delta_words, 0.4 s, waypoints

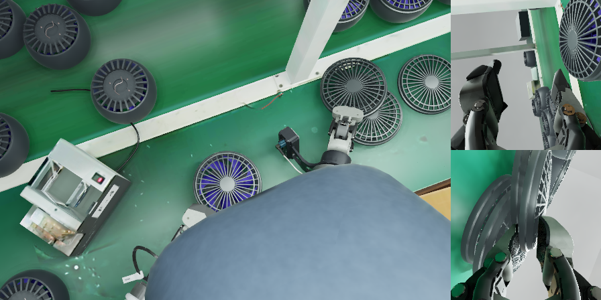R 250 968 239, 32 34 88, -15 -90 41, 19. L -35 859 27, 52 18 84, -9 98 -15, 51. Camera 1024, 0 99 17, 100 0 0

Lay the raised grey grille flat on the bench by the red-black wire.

R right 0 tipaway 0 close 11 L right 0 tipaway 0 close 1
